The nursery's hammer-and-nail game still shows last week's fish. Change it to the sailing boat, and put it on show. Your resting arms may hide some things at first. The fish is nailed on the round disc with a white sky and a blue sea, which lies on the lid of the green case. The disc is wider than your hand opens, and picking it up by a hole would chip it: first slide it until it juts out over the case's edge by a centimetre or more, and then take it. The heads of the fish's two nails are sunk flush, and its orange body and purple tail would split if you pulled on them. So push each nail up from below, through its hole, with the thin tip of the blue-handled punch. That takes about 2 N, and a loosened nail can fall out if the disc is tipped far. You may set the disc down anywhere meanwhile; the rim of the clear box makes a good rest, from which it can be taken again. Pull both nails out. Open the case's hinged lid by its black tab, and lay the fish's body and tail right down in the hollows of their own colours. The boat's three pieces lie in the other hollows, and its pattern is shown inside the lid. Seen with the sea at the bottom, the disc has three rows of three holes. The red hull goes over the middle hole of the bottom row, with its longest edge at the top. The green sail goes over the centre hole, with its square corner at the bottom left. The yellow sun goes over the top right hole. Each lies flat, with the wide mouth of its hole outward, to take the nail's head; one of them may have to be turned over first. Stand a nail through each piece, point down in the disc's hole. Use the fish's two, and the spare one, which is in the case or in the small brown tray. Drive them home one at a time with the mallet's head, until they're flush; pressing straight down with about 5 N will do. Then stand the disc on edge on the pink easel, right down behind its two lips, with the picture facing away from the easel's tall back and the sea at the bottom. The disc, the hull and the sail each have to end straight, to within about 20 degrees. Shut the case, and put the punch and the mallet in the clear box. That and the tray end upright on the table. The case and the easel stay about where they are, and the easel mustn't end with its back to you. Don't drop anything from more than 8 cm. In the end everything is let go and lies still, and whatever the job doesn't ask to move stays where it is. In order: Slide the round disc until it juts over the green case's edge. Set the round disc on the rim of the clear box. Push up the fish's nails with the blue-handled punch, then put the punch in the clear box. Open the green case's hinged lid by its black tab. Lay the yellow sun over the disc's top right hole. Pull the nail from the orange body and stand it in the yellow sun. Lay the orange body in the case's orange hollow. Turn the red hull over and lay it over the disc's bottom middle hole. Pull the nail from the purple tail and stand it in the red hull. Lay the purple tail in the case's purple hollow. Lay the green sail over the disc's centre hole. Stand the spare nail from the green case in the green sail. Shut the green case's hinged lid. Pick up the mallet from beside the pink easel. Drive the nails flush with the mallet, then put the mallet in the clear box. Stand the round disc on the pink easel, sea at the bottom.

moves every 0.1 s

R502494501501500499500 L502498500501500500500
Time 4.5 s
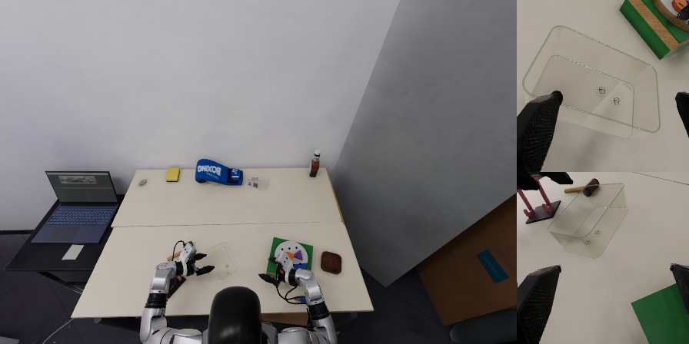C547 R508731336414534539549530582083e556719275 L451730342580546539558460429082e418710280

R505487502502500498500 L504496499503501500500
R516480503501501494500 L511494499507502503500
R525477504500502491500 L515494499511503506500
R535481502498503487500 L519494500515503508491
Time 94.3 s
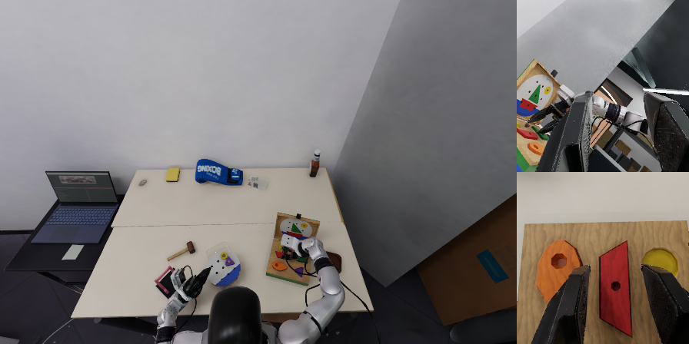C547 R528739353436575516526501597038e558687301 L457706323569442544495436424036e429723259

hold
hold
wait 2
R499504500
R499507499499500500500
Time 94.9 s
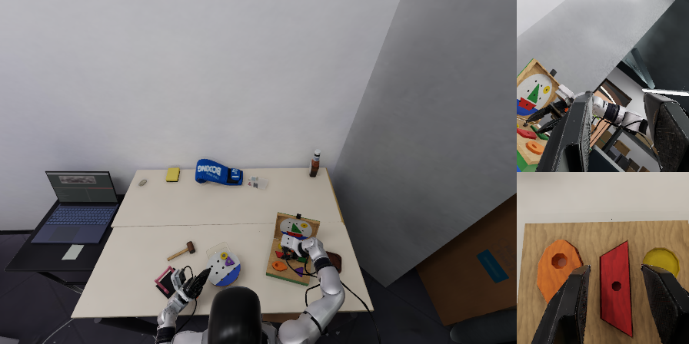C547 R528739353436575516526502597038e558687302 L457706323569442544494435424036e429723258

R500506500
R500507500
R500508500
R500509500
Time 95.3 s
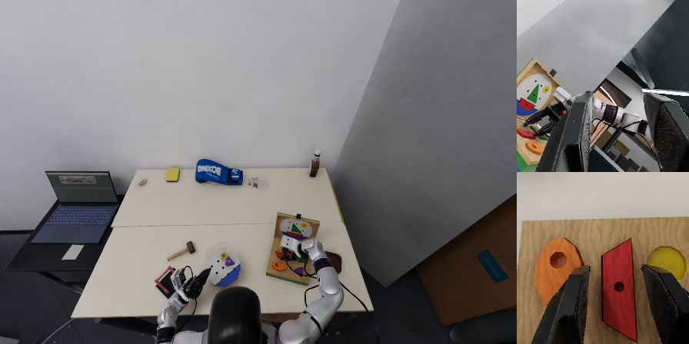C547 R527741353435575515526503597038e558689302 L457706323569442544494435424036e429723258

R500508501
R501509502
R501507501
R501505501
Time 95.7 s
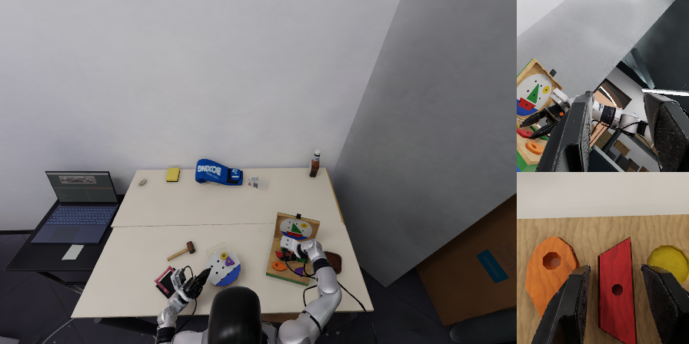C547 R527743353435574516526502597038e557690303 L457706323569442544494435424036e429723258

R502503500
R502503500
R501503499
R501503499
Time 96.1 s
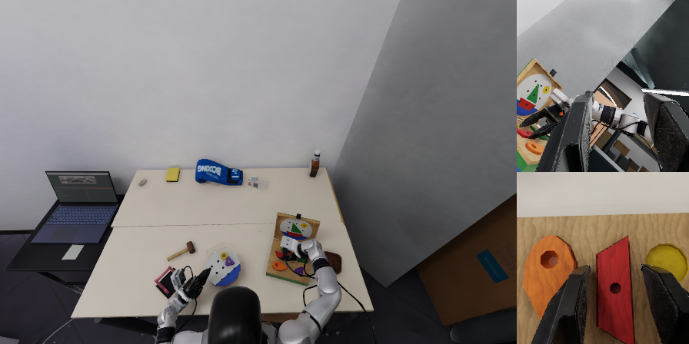C547 R527743353435575516526502597038e557690303 L457706323569442544494435424036e429723258

R500502499
hold
hold
hold
R500500500501500500462
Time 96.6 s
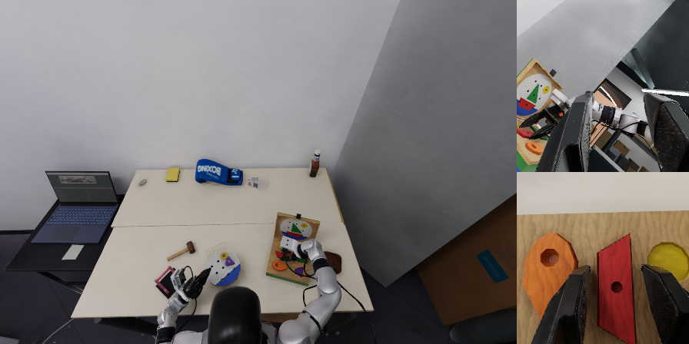C547 R528744353436575515526502597031e557690303 L457706323569442544494435424036e429723258

R500500500501500500462
R500500500501500500477
R500500500500500500478
R500500500500500500478
R501500500500500500478
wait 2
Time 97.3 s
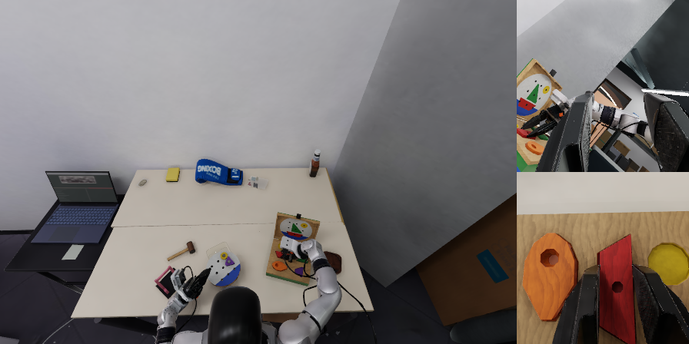C547 R528744353436575516526502597023e557690302 L457706323569442544494435424036e429723258

hold
hold
R500497500 L506496503501500499500
R500494501501500500490 L511491506
R500486501 L518485511
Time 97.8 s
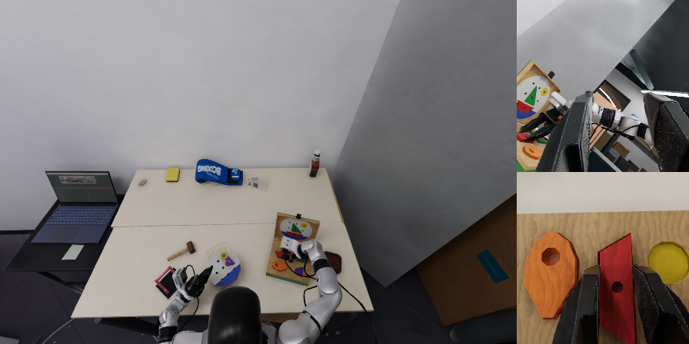C547 R528743353436575516526501597023e557690302 L459704324568441544494436423036e430724259

R499479503 L522481514
R496475500500501503490 L518485513500499500500
R493475496498501506490 L512491510
R485474494498502512490 L505497506
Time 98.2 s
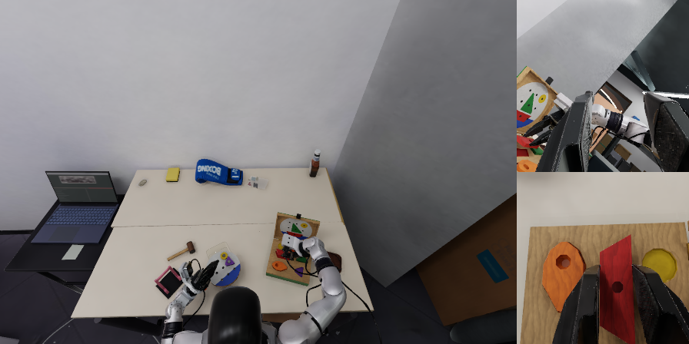C547 R528736352434574516527503596023e559686301 L464700328568441544494436424036e432726262

R478473494498503516490 L503498503
R471473493498504520490 L502499502
R469475492497505522490 L501498502
R467476492497506524490 L501498501
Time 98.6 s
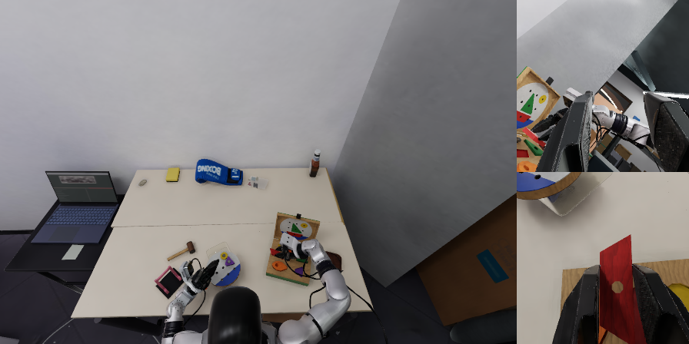C547 R519729349421558517530513595023e562685298 L465699328568441544494436424036e432726263

R465475492497505525490
R464474492497505525490
R463472491497504526490
R465472491497505526490
